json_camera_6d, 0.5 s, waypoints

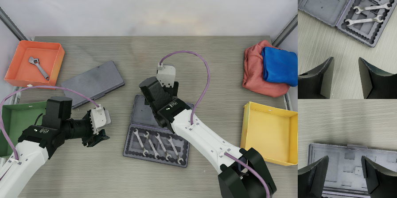R 42 -10 835, 3 -40 92, 100 8 1, 59. L -149 109 758, 75 3 66, 30 87 -39, 45. Camera 863, 0 -37 -93
{"right": {"position": [0.042, -0.010, 0.835], "rotation": [0.078, -0.912, -0.403, 0.997, 0.083, 0.005], "gripper": 0.059}, "left": {"position": [-0.149, 0.109, 0.758], "rotation": [0.585, -0.490, -0.647, 0.304, 0.871, -0.385], "gripper": 0.045}}

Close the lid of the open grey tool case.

{"right": {"position": [0.061, -0.012, 0.841], "rotation": [0.106, -0.924, -0.367, 0.987, 0.144, -0.077], "gripper": 0.060}, "left": {"position": [-0.140, 0.111, 0.749], "rotation": [0.571, -0.446, -0.690, 0.208, 0.891, -0.403], "gripper": 0.044}}
